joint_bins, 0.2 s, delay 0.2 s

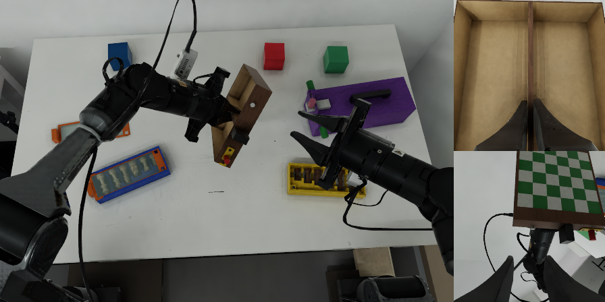R joints 0 54 -40 80 49 46, 255 -127 311, 60 75 -26, -69 33 -64, 28. L joints -28 103 -82 -48 52 -48, 340 -21 197, 13 -71 -70, 64 -48 60, 5. Camera 0 -1 853, 37 -1 -93, -3 -100 0

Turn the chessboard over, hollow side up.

128 128 128 128 128 128 83 117 133 123 164 125 111 0
